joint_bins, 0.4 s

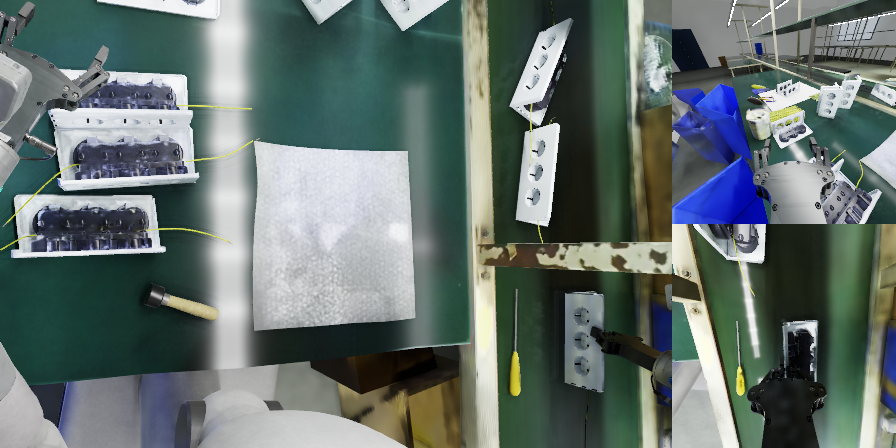R joints 66 113 -87 -84 51 41 50, 231 -650 97, 26 3 -97, 13 -99 0, 3. L joints 2 11 -30 -126 0 48 -49, 465 311 223, 93 -29 -23, -30 -96 0, 70. Camera 257 251 851, 10 -40 -91, 14 -90 41

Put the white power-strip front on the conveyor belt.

130 127 120 128 133 125 121 108 128 128 128 128 128 128 128 255
